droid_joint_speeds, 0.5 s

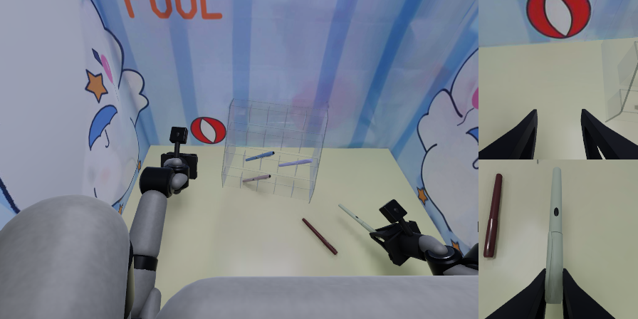R joints 3 91 -43 -115 45 -7 2, 368 -319 88, 61 30 -74, 52 -85 9, 13. L joints 12 15 2 -120 8 49 -5, 580 218 165, 81 -9 -58, -11 -99 0, 39. Torso joints 720. Base. Camera 64 59 701, 70 0 -72, 0 -100 0

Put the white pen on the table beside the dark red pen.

[0.26, -0.33, 0.14, 0.47, 0.11, -0.32, -0.19, 1.00, 0.32, 0.14, 0.31, -0.11, 0.09, -0.24, -0.12, 0.55, 0.000, 0.000, 0.000, 0.000]
